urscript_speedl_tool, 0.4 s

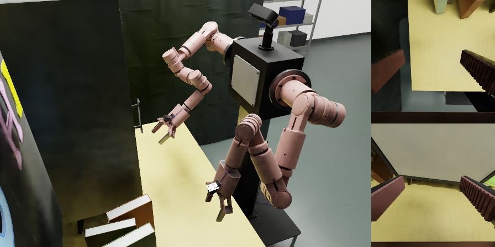R -139 788 1030, -71 62 -33, -45 -3 89, 81. L 95 798 627, -25 96 -11, -35 2 94, 81. Camera 1090, 0 56 83, 100 0 0

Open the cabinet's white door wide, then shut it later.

speedl(in_tool([0.215, -0.146, -0.056, 0.25, 0.99, -0.02]), a=5) # right
rq_move(0) # right
speedl(in_tool([0.000, 0.000, 0.000, 0.00, 0.00, 0.00]), a=5) # left
rq_move(0) # left
